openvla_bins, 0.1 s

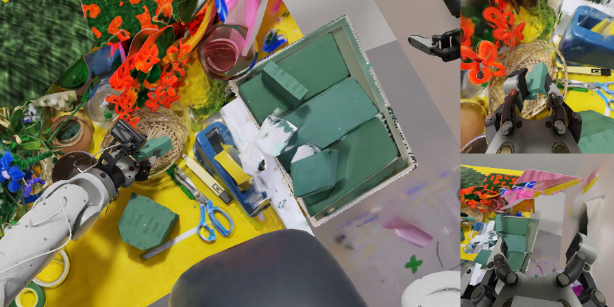R 355 -234 961, -48 -56 67, 81 -58 9, 121. L -179 -12 1242, 53 -49 69, 76 63 -13, 31. Camera 1281, 0 -19 -98

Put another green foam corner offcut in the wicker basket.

128 128 128 128 128 128 255 128 128 127 128 128 128 93
